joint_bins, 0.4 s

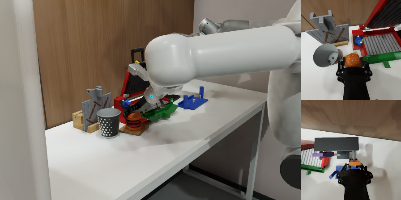R joints 81 38 -80 -66 108 55 -33, 652 -229 138, 54 10 -84, 18 -98 0, 16. L joints -81 51 105 -103 -108 11 41, 563 189 69, 74 -10 -67, -14 -99 0, 61. Camera -152 909 467, 62 -71 -32, -75 -66 0

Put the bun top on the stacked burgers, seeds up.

136 120 116 143 126 126 140 0 128 128 128 128 128 128 128 211
